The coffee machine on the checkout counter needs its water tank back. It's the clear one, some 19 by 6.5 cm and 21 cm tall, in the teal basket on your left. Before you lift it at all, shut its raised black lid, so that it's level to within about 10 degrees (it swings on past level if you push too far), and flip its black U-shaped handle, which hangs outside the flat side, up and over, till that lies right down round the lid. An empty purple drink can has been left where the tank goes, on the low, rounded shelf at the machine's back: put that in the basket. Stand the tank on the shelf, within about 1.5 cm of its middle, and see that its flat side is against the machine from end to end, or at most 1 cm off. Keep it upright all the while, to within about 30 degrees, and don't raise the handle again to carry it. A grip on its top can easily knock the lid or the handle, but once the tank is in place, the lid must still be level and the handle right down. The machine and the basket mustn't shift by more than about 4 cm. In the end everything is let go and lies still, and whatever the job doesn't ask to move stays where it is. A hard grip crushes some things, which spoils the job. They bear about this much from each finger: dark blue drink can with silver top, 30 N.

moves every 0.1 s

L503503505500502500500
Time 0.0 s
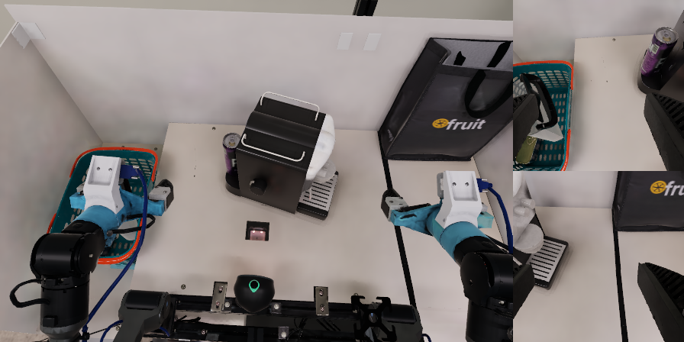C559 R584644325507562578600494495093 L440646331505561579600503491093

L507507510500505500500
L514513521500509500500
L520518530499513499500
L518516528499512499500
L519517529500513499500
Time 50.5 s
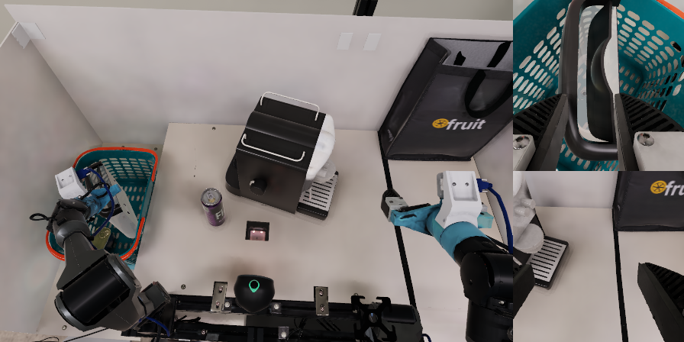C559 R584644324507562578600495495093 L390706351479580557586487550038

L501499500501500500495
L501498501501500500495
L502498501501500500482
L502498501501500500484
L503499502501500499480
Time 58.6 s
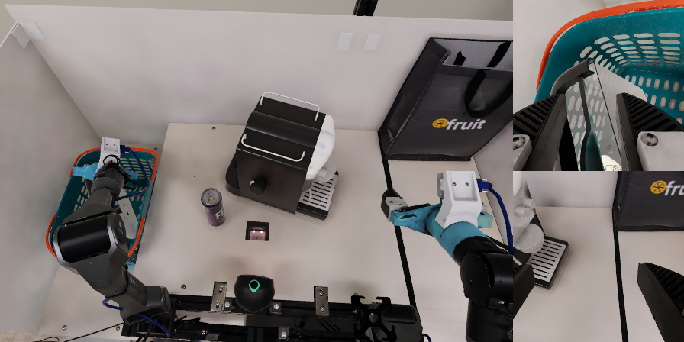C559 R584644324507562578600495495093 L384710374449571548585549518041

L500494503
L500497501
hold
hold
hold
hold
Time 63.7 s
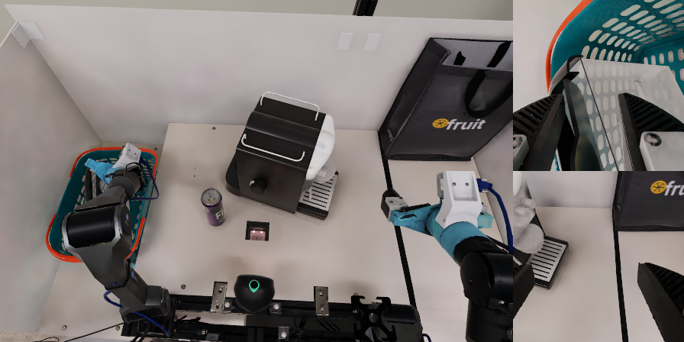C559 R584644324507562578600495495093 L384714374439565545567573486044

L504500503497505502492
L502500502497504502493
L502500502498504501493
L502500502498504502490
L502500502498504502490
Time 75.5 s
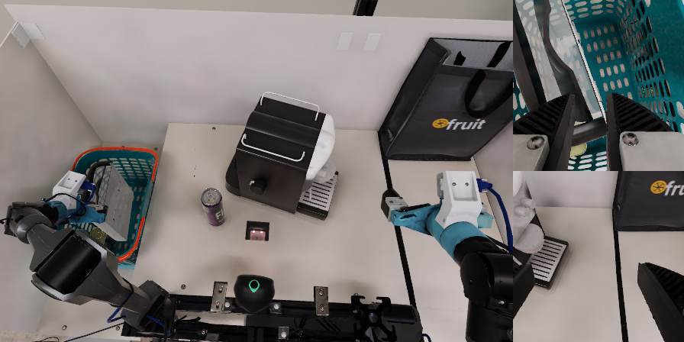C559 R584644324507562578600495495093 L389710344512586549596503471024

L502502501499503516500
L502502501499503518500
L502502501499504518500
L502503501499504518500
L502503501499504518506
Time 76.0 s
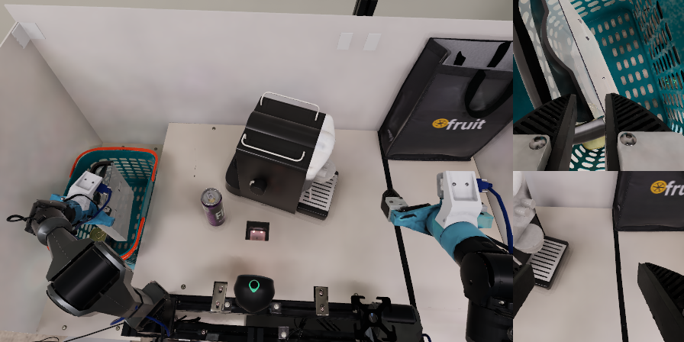C559 R584644324507562578600495495093 L389710344496587549592523467023

L503503501499503518500
L502503501499502512500
L502503501499501506500
L502503501
L503503501500500500506
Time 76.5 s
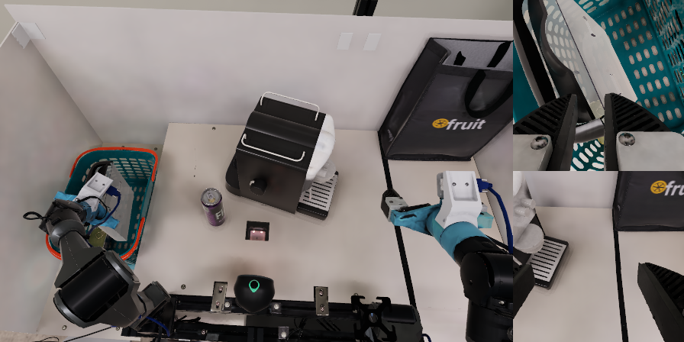C559 R584644324507562578600495495093 L389709344484586549586536464022

L504504500
L504504500
L504504500
L504503500
L504503500
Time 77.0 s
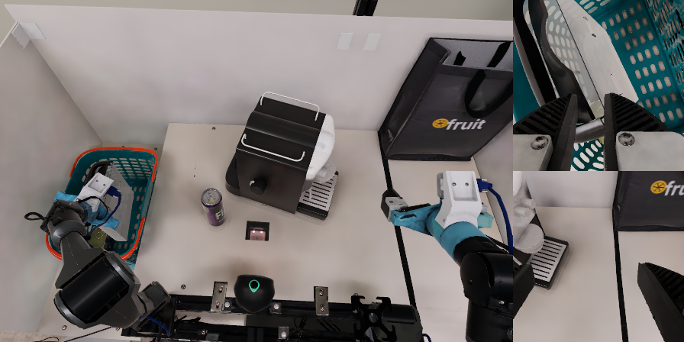C559 R584644324507562578600495495093 L389709344483586549586537464021

L503503500
L503503500
L504503501499502504500
L504503501498504509500
L504503500497505513500
L503503500497506515500
L503503500497506515500
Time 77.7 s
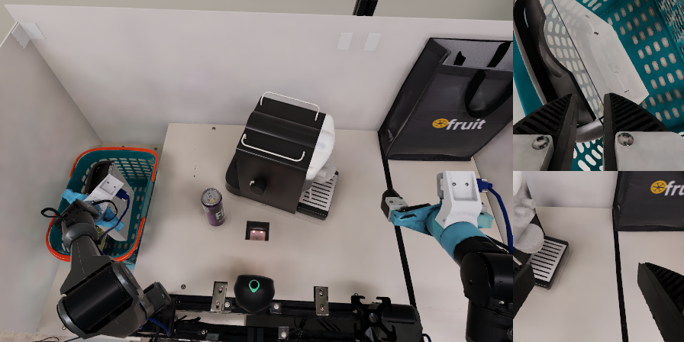C559 R584644324507562578600495495093 L390709345474583549578548460020

L503503499497505515500
L503503499497505514500
L502503499498505514500
L501503499499503509500
L501503499499500504500
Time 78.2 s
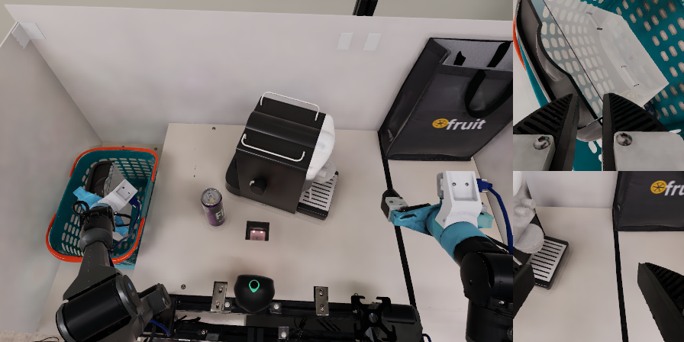C559 R584644324507562578600495495093 L391709345461577550562562452019

L500503499
L501503499
L501503499
L500503499500499498507
L500503499
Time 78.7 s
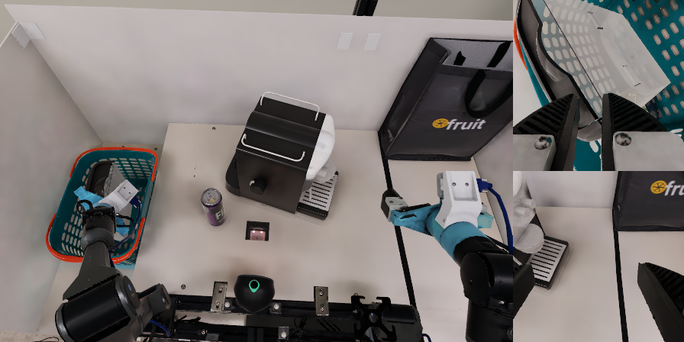C559 R584644324507562578600495495093 L391709345460577550561563452018

L500503499
L501503499
L500503499
L500503498
L501503498498500502500
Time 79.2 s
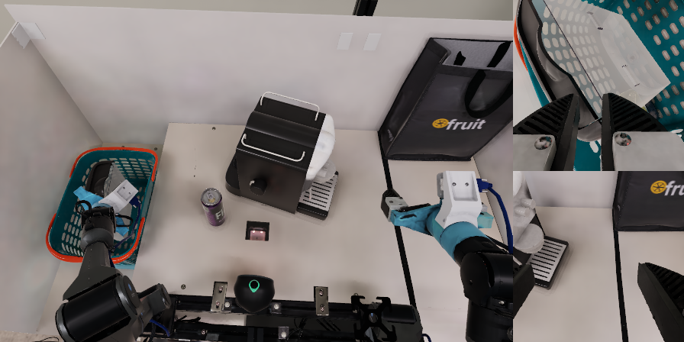C559 R584644324507562578600495495093 L391709345460577550562563453018

L501503498497502504500
L501503498496503506500
L501503497495504507500
L501503497496504507500
L501503497496504507500
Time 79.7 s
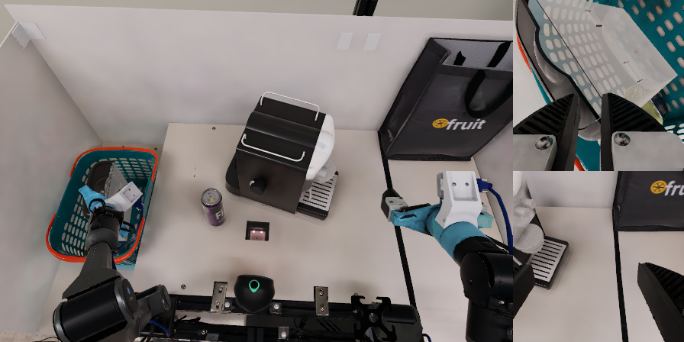C559 R584644324507562578600495495093 L391709345456575549553566447017

L501503497496504507500
L501503497495504507500
L500503497497502504500
L500503497
L500502498
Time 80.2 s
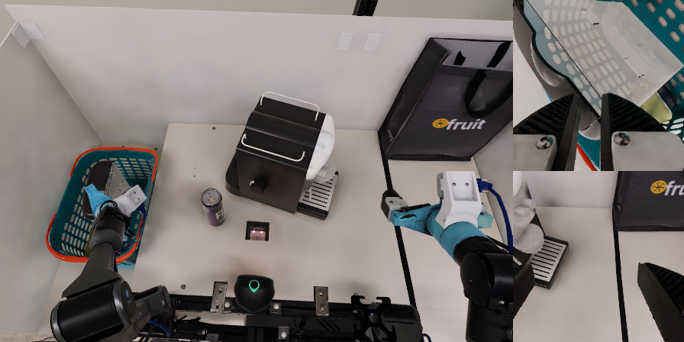C559 R584644324507562578600495495093 L392709345453573549545568442017

L500502498
L500502498
L500502499
L500502499
L500502499
L500502498
L500502498
L499502498
L498502498
L497502498
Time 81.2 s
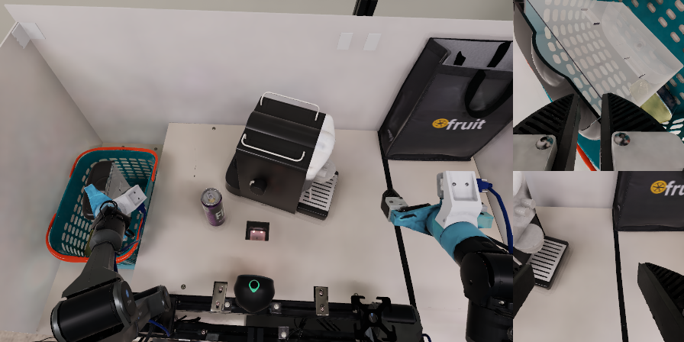C559 R584644324507562578600495495093 L392709345453573549545568442017

L495502498
L495502498
L495502498
L497502499
L498502499
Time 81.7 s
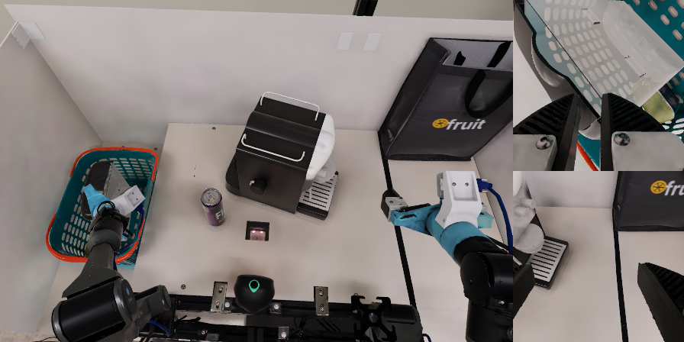C559 R584644324507562578600495495093 L391709345453573550544568442017

L498501499
L498502499
L498502499
L498502499
L498502499
L498502499
L499501499
L501500500
L502498500
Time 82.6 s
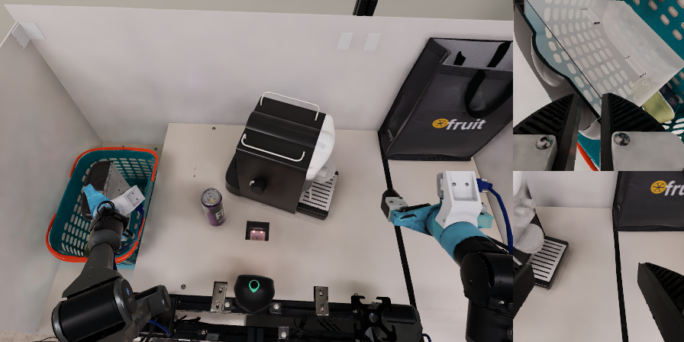C559 R584644324507562578600495495093 L391709345453573550544568442017

L502497500
L503496500
L503494500
L503491500
L503488500
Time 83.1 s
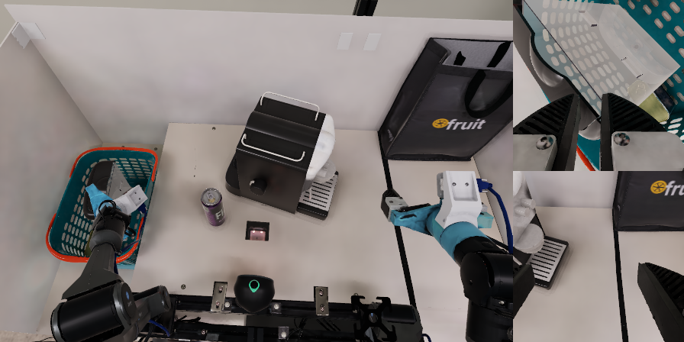C559 R584644324507562578600495495093 L393709344454574549545567441017

L502484500501497498514
L501481502503496496500
L499475508508494492496
L496469515512492488495
L492467517514490486500
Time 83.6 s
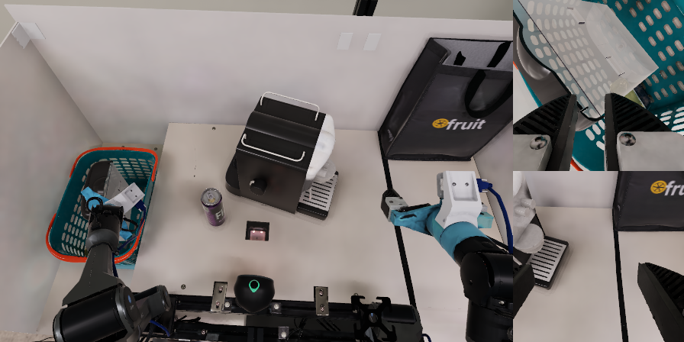C559 R584644324507562578600495495093 L394709341459580543558560444022

L489468518515490486500
L488470518515490486500
L487472517514490485500
L485474517513490485513
L484475517513490486513
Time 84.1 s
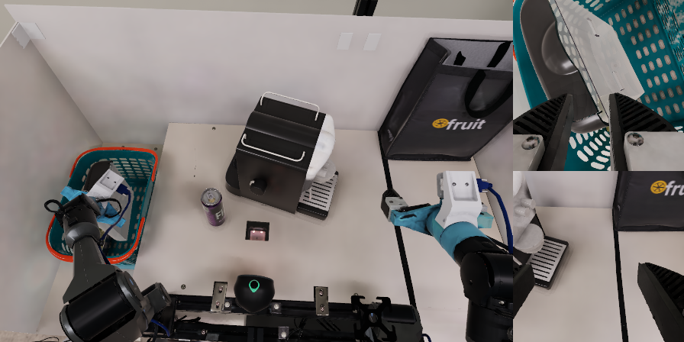C559 R584644324507562578600495495093 L392704344474584547582545465032

L483476517514490486519
L482477516514490486513
L481477516513489487518
L481477516513489487513
L480479516513489487520
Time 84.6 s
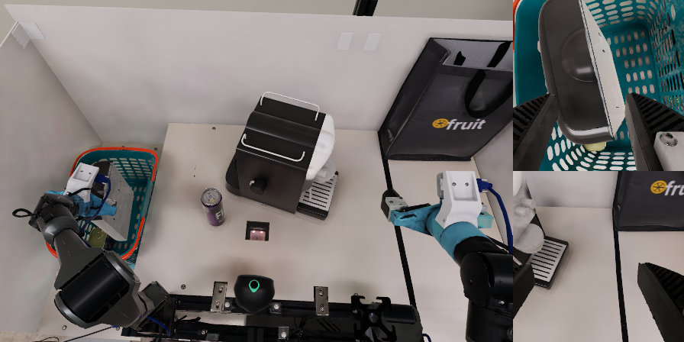C559 R584644324507562578600495495093 L389703347487584552595525483058

L480481515512490488515
L483482513510493493508
L484483512509494496515
L484483511509494496514
L482484512509494495508
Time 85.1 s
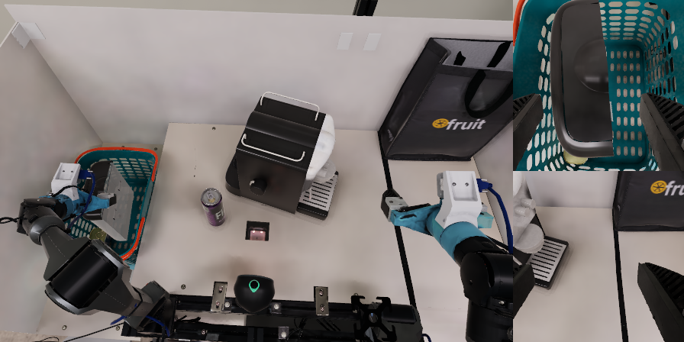C559 R584644324507562578600495495093 L386703350496581559600506498085

L483483511508495497500
L484483510507496498508
L484483510507496498507
L485483509506497501500
L487483508505498503500
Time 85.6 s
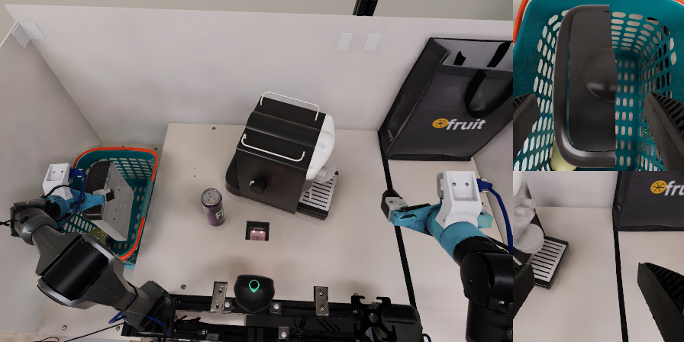C559 R584644324507562578600495495093 L384704352501579562600496504092

L488482507504499505500
L488483506504499505500
L488483506504499505500
L488483506504500505500
L490485505503500505500
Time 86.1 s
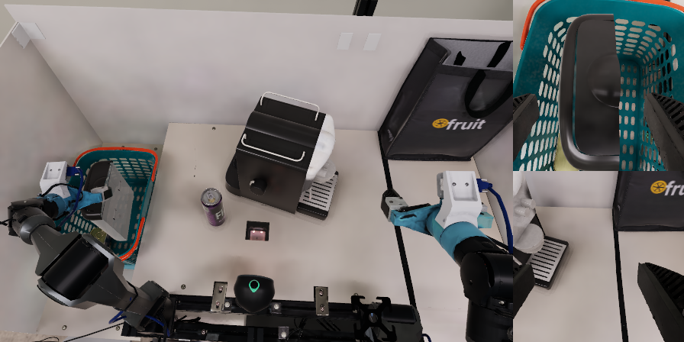C559 R584644324507562578600495495093 L382701353499577564600497505092

L493490503502500503500
L497494501
L499497500
hold
hold
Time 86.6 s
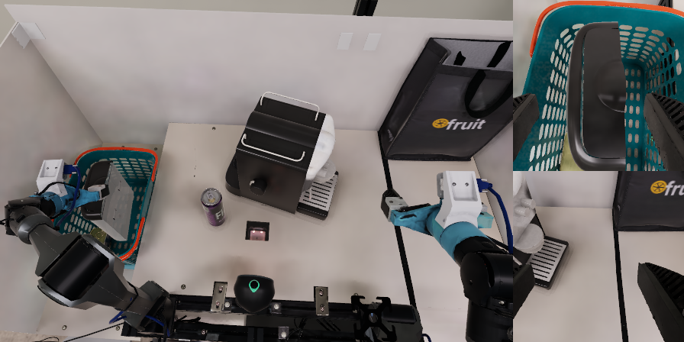C559 R584644324507562578600495495093 L381700354497576565600499505092

hold
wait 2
L500505502
L500510505
L499521510
L499533514
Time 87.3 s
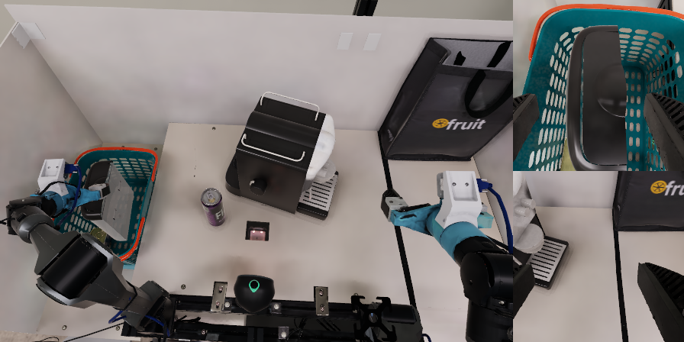C559 R584644324507562578600495495093 L381701356498575566600499504092

L499539516
L499538515
L499529511499499501500
L500525508
L500523506
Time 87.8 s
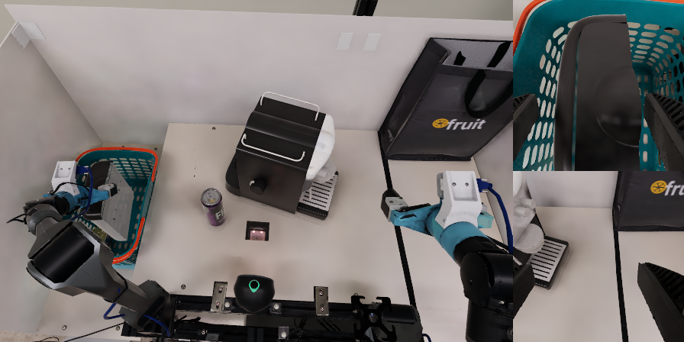C559 R584644324507562578600495495093 L380712361496575566600500505092

L501522504
L502519502
L502518501
L502517501
L502517500
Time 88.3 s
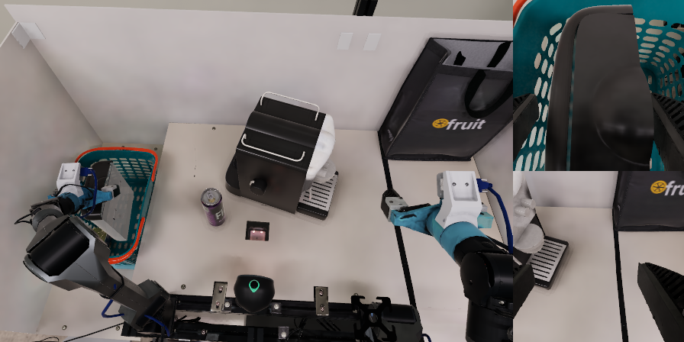C559 R584644324507562578600495495093 L380717363496575566600501505092

L503517500
L503516499
L503515498
L503512498
L503510498
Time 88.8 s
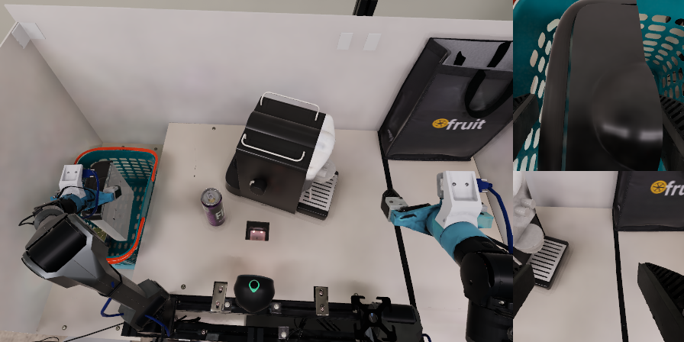C559 R584644324507562578600495495093 L380719363496575566600501505092

L503509498
L503509498
L503509498
L503507498
L502505499
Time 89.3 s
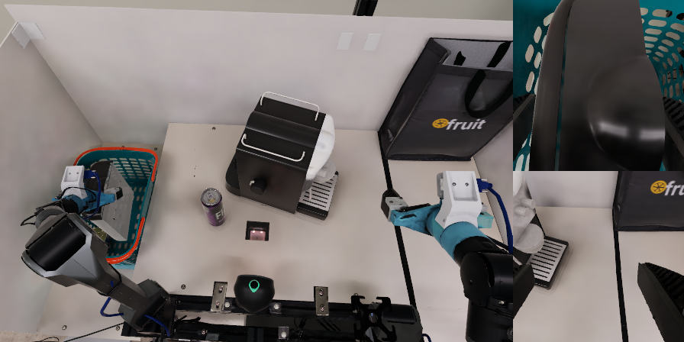C559 R584644324507562578600495495093 L381721363496576565600500505092

L501502499
hold
hold
hold
L500500500500500500486
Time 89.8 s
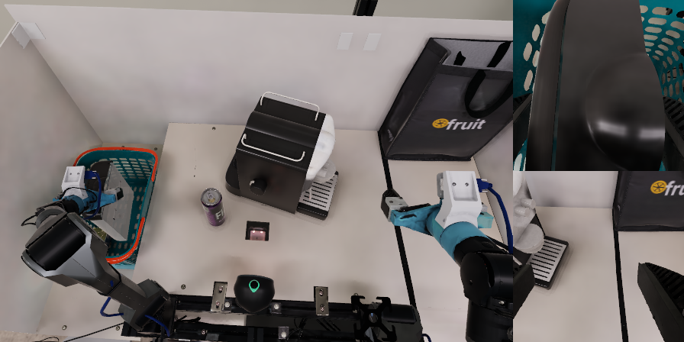C559 R584644324507562578600495495093 L381721363496576565600500505090

L500500500500500500486
L500500500500500500492
L499500500
L498500500
L498500500
L497500500
L496500500
L496500500
L496500500
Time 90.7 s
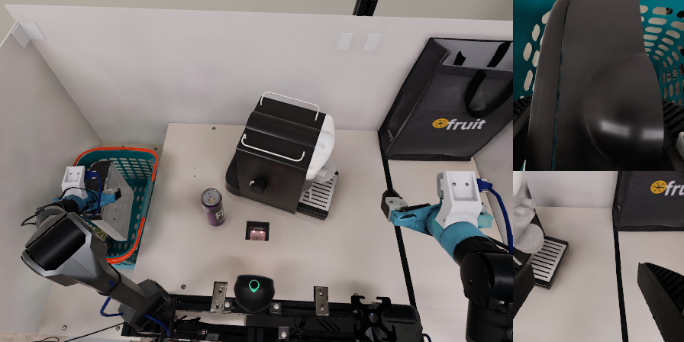C559 R584644324507562578600495495093 L381722363496576565600500505079

L496499500
L496499500
L496499500
L496499500
L496499500
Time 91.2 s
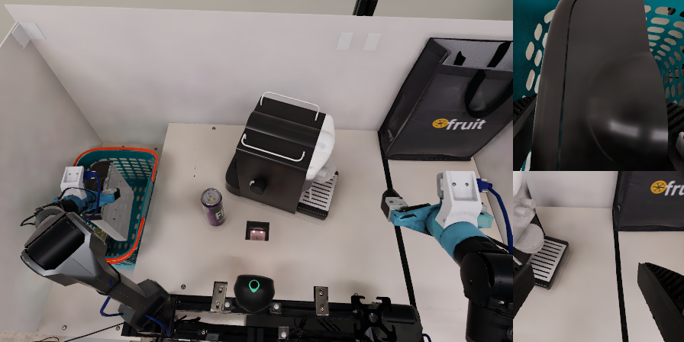C559 R584644324507562578600495495093 L380722363496576565600500506079

L497499500
L498499501
L499499501
L498499500
L497499500
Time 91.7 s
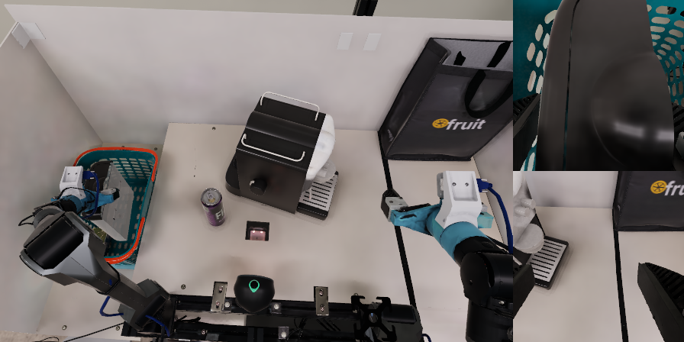C559 R584644324507562578600495495093 L379722363497576565600500505079

L497499500
L496499500
L496499500
L495499500
L495498499
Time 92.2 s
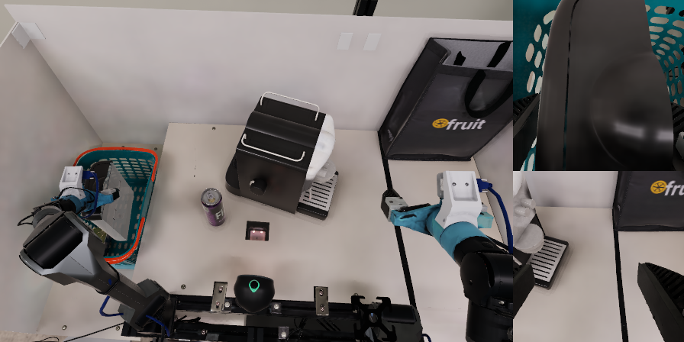C559 R584644324507562578600495495093 L379722363498576565600500504079

L495499499
L496499499
L496499500
L496499500
L496499499
L497499500
L498499500
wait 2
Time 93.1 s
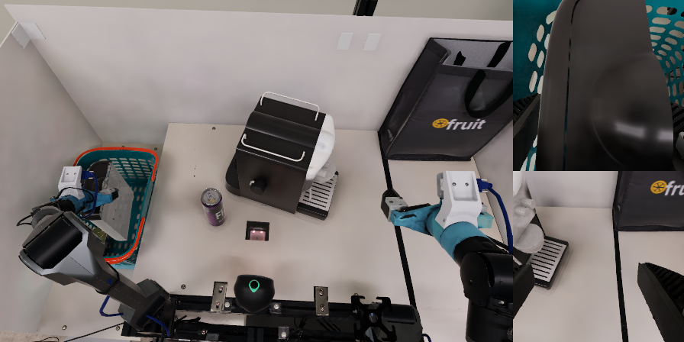C559 R584644324507562578600495495093 L379722363497576565600500504079

L501500500500500500460
L503500500500500501460
L505500500500500501460
L507500500499500501460
L507500500500500500460
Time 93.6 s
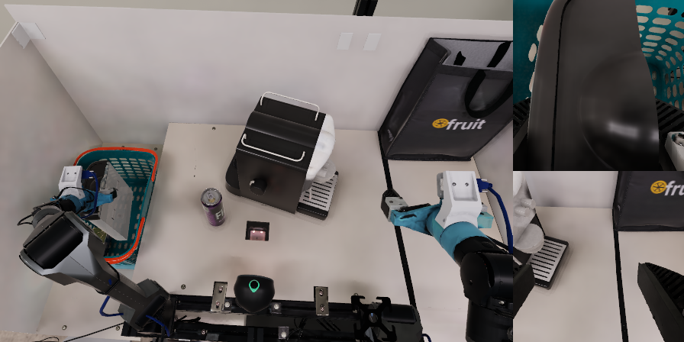C559 R584644324507562578600495495093 L379722363497576565600500505069

L506500500
L506500500
L505500499
L505500500
L505500500
L504500500
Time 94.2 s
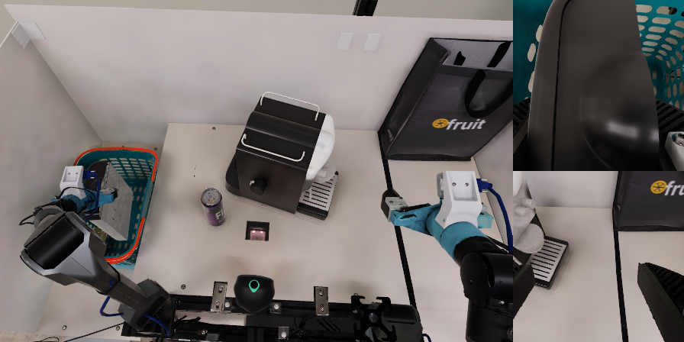C559 R584644324507562578600495495093 L379722363496576565600501505069

L504500500
L503500500
L503500500
L503500500
L503500500
L502500500
hold
hold
L502500501
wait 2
L501497501
L501494502502500499490
L501484504505500500490
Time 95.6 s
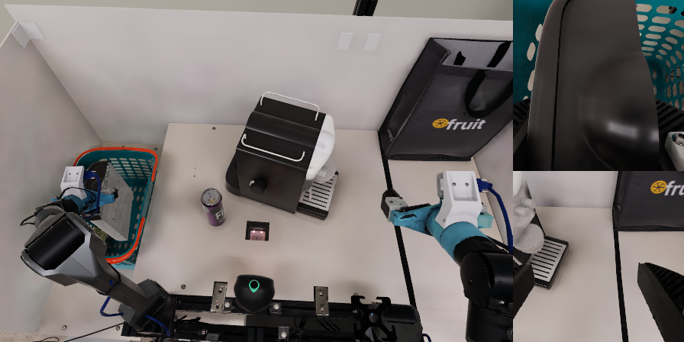C559 R584644324507562578600495495093 L380722362496576564600501506069

L502475506508501500490
L503458508509501501490
L503440512510502502490
L502422515509501504490
L501411515508501505490
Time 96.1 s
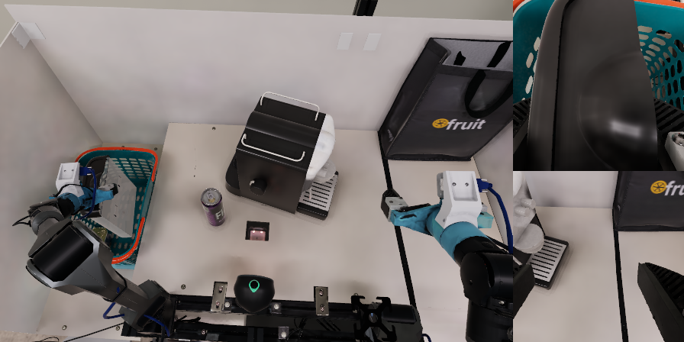C559 R584644324507562578600495495093 L383713362499574567600495506069

L497429513506501506490
L499430512506501506490
L502426513505501505490
L507417515505500505490
L503430514506499506490
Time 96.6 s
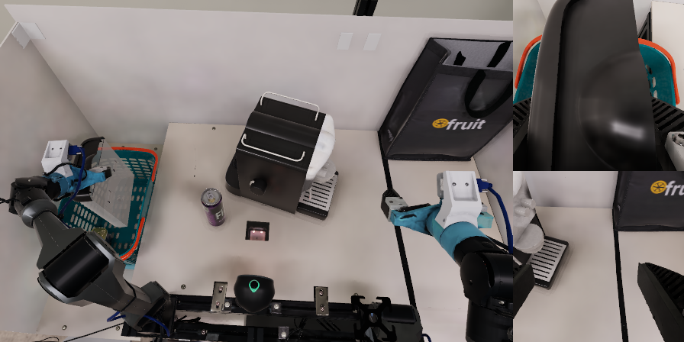C559 R584644324507562578600495495093 L388690364502574567600494504069

L506427515507498507490
L509426517507498507490
L512420519507497507490
L510425518509497508490
L506434516510497508490
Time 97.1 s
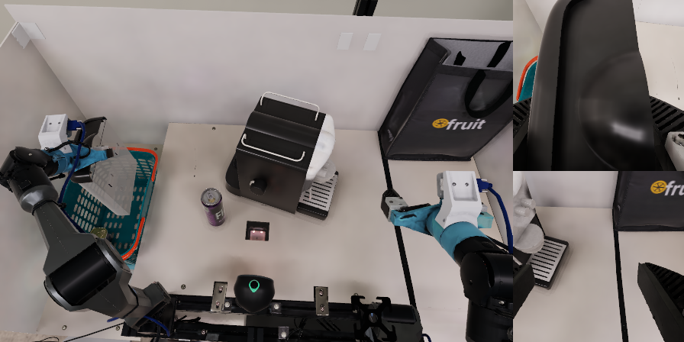C559 R584644324507562578600495495093 L394674368502576565600494504069

L500449513510498508490
L494459510509498508490
L492464509510499508490
L491464510510499509490
L490464511511498509490
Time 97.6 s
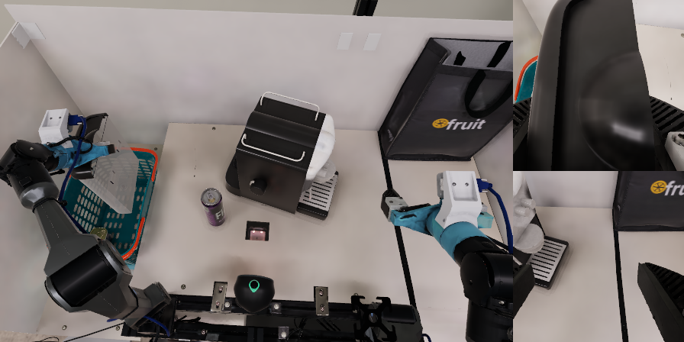C559 R584644324507562578600495495093 L397671368502577564600493505069

L490464511511498509490
L491468510510498508490
L493476508508499506490
L496486505505500503490
L499495503
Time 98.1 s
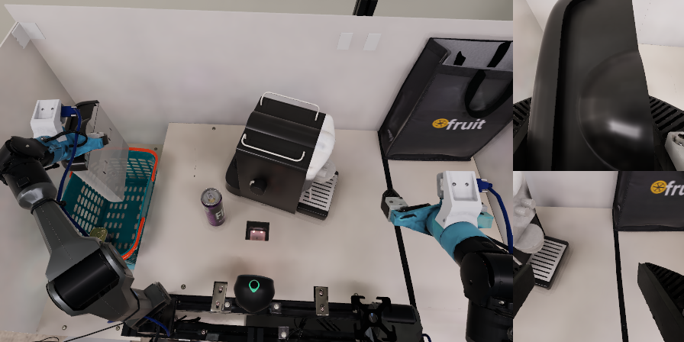C559 R584644324507562578600495495093 L394662371496570571600500506069

hold
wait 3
L505501502
L511500505499501500490
L523500511498502500490
L533499515497503500490
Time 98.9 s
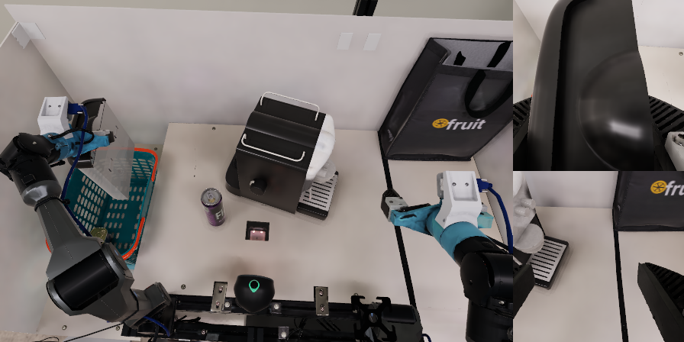C559 R584644324507562578600495495093 L397662373498570571600500504069

L525499511497502500490
L525497512498502500490
L527497514498502501490
L531499516497503501490
L535500519497504500490
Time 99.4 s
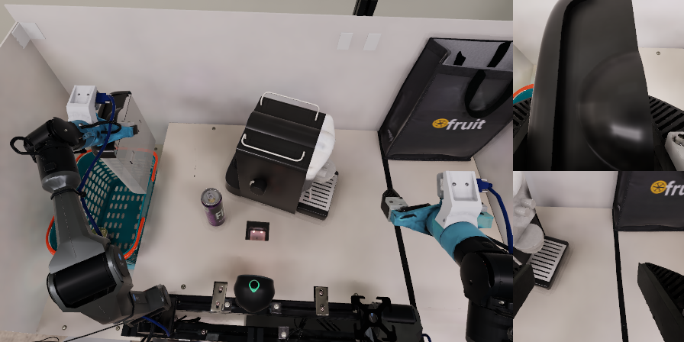C559 R584644324507562578600495495093 L414661379503572569600499496069

L535502520497504500490
L535502520496504500490
L534503519497504500490
L534503519497505499490
L534504519497505499490
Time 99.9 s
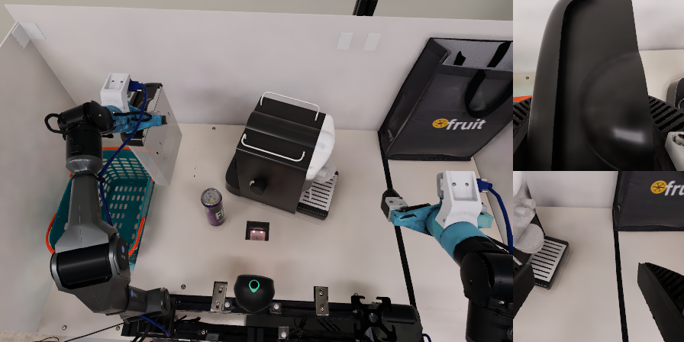C559 R584644324507562578600495495093 L429661386511574566599496488069

L534504520497506499490
L534504520498506499490
L534503519498506499490
L535503518498506499490
L537503516498506499490
